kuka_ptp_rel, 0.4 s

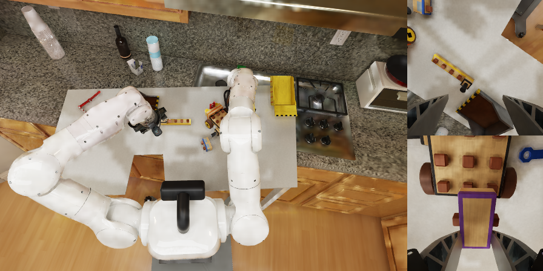R joints -130 97 78 -74 106 40 71, 429 -269 131, -18 -15 -97, 64 -77 0, 31. L joints -68 -50 46 -110 -31 -6 -69, 418 138 225, 33 -5 -94, -52 83 -22, 66. Camera -117 -39 1085, 48 -3 -88, -3 -100 2

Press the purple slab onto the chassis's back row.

R: PTP_REL {A1 0.43, A2 1.18, A3 0.21, A4 -0.43, A5 1.35, A6 2.42, A7 -0.04}
R: GRIP(0.0)
L: GRIP(67.2)
